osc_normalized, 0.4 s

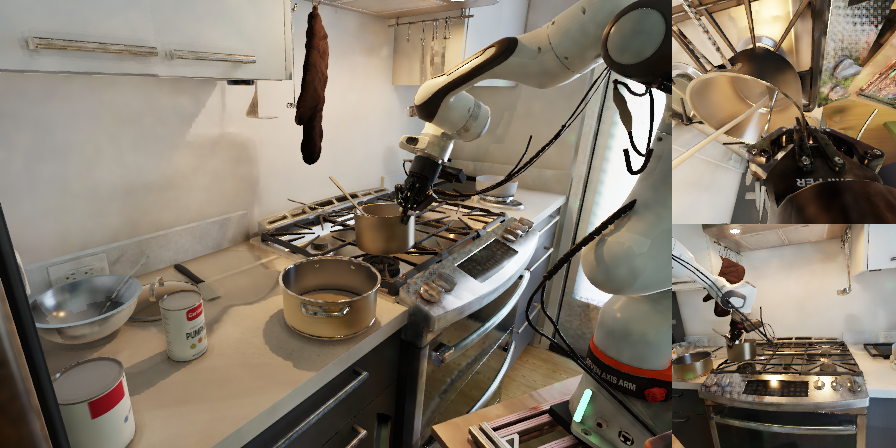R 468 193 167, -14 45 -88, -96 -29 1, 7. Camera -367 687 481, 89 -33 -33, -34 -94 1

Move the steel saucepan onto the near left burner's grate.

[-0.023, -0.008, -0.052, 0.000, 0.000, 0.000, 0.99]
